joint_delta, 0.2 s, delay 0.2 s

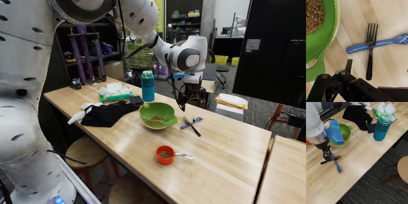R joints -17 24 -2 -105 1 131 101, 618 -203 105, 2 0 -100, 86 -51 1, 88. Camera -27 -459 497, 70 54 -46, 60 -80 -2

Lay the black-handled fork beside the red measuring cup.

R513515487515505489504499
